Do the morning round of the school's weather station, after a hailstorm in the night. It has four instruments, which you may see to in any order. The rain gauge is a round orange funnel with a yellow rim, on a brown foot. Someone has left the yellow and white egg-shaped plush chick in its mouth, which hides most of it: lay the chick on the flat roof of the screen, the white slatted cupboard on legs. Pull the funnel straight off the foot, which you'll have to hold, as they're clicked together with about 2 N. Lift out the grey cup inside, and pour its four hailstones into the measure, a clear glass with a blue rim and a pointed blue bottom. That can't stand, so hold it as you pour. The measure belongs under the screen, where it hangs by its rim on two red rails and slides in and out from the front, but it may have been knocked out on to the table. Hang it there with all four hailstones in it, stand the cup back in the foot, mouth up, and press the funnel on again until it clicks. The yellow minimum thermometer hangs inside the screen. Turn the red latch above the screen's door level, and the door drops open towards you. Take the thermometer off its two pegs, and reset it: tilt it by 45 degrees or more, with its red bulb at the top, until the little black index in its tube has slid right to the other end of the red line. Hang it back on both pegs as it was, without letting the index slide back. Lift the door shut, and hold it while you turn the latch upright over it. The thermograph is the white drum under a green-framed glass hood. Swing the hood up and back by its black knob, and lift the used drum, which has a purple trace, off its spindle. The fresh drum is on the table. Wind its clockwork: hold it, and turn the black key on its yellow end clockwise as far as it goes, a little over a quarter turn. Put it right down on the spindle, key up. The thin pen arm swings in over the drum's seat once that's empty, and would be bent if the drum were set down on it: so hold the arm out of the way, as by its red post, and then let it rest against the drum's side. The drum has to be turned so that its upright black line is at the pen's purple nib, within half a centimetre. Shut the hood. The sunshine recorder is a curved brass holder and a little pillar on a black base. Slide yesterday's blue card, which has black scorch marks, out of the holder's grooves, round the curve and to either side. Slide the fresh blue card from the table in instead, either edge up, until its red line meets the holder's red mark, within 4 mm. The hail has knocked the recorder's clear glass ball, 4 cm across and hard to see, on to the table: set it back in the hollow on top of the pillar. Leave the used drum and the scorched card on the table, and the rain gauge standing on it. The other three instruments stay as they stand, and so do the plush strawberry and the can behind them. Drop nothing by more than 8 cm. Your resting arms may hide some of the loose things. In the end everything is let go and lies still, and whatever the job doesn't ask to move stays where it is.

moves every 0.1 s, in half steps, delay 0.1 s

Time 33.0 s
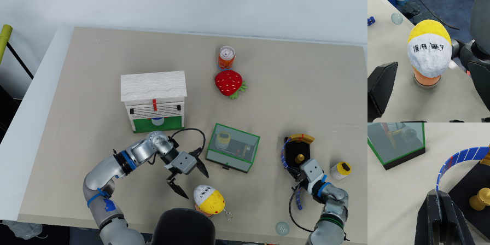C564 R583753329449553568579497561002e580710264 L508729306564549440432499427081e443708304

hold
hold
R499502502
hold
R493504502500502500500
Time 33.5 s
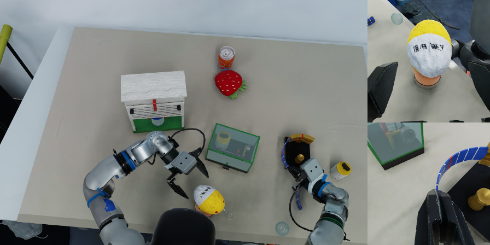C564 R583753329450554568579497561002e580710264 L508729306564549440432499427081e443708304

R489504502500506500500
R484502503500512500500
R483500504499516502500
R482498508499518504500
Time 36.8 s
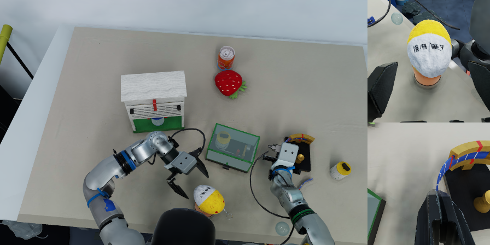C564 R580754345527554580595497470002e579712267 L508729306564549440432499427081e443708304

R511498523501538498500e474538535
R514496525501538498500e471538538
R518494526501538498500
R522494526501536496500
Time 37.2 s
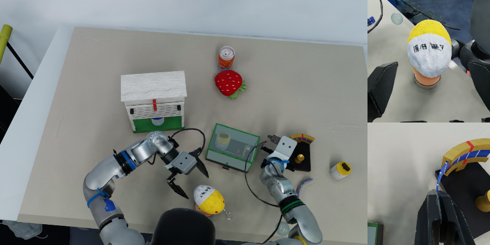C564 R582754349544555571586498448002e575717273 L508729306564549440432499427081e443708304

R525494524502534494500
R520494520502526494500
R515494516502520494500
R507494509502510494500
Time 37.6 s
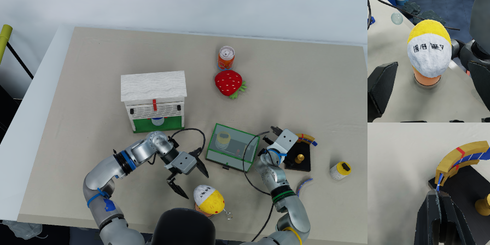C564 R585754352557555561574497433002e570720280 L508729306564549440432499427081e443708304

R504494508502504494500
R500494506
R500494506
R499494504
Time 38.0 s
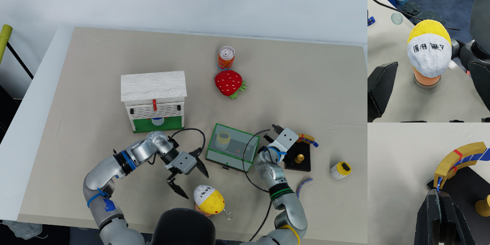C564 R586754353560555559571498430002e569720281 L508729306564549440432499427081e443708304

R499494504
R498494506
R499494504
R500492504
R500492504
R500492504
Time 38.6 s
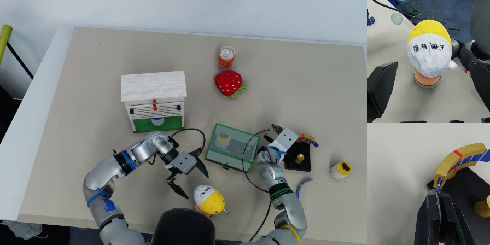C564 R586754353560554559572496430002e569720281 L508729306564549440432499427081e443708304

R500492504
R500492504
R500492504
R500494504
R500494504
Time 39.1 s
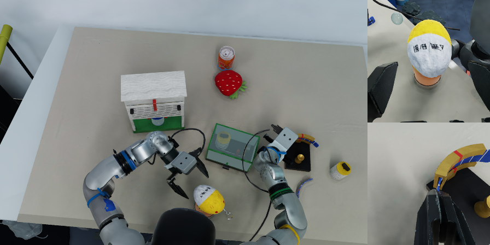C564 R586754353560554559572496430002e569720281 L508729306564549440432499427081e443708304

R500494504
R501494503
R499496502
R499496502
R499496502
R499496502
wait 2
R499498502500500500515
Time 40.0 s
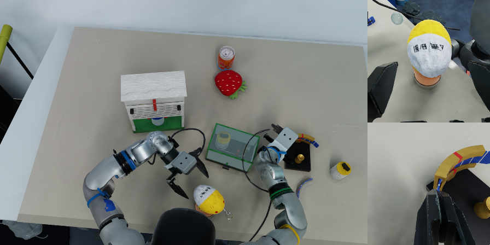C564 R586754353561553559572496430002e569720281 L508729306564549440432499427081e443708304

R499498502500500500515
R497508497497500503510
R496518492495498502500
R496516492495500502500
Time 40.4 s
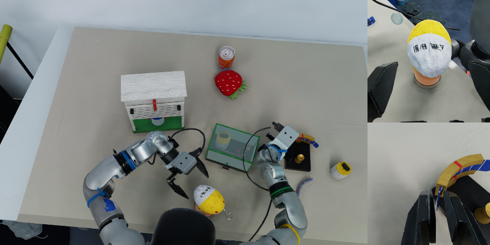C564 R586752354561551560572497430016e569720282 L508729306564549440432499427081e443708304

R498512495
R497508497
R498506499
R498504499
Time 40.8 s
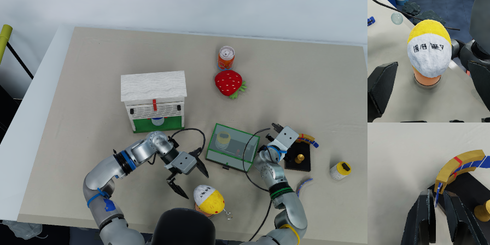C564 R586753353561552560572496431016e569720281 L508729306564549440432499427081e443708304

R484492481
R466476466499498502500
R465452440496476505500
R478432423493456508500
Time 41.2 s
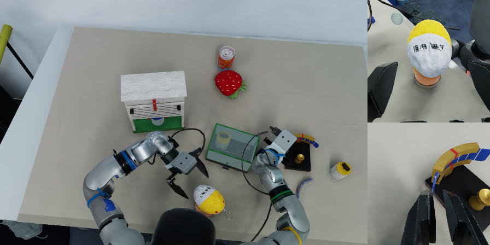C564 R584752349560554559573495431016e572718277 L508729306564549440432499427081e443708304

R482440395488444508540
R464460386488438515540e545398363
R458480378490444515536e514358377
R457478388497448514517
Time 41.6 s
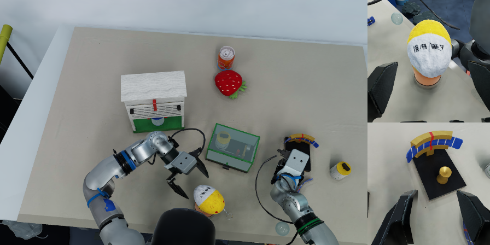C564 R584747326540564565589491455054e581702258 L508729306564549440432499427081e443708304

R457472405508452512506
R472498387505464515500
R486542356492474516500
R485538358494472511500e497496490
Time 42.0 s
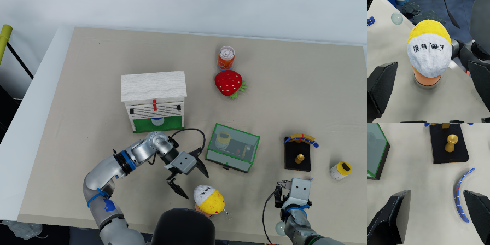C564 R578745307517567572598496481065e575675253 L508729306564549440432499427081e443708304

R486542356492472505500e515522484
R486546354490474503500
R489538381489478502500
R493526410491484501500
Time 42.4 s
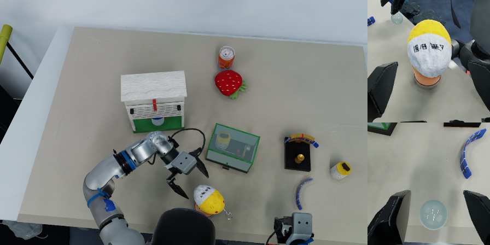C564 R575752286502568573600501496065e576678251 L508729306564549440432499427081e443708304

R500514444492492499500
R499510463492496499500
R503506475493500497500
R502506477492500499500
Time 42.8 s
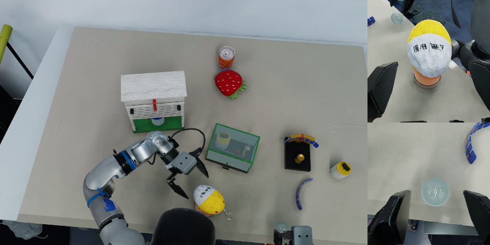C564 R574753280498568573600501502065e578681249 L508729306564549440432499427081e443708304

R504506478492502499500
R504508478492502499500
R504504484494502500500
R502502490
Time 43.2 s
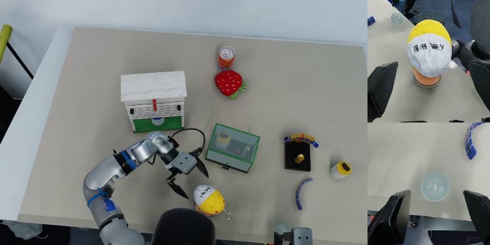C564 R575754278498570572600500502065e578681249 L508729306564549440432499427081e443708304

R500502494
hold
hold
hold
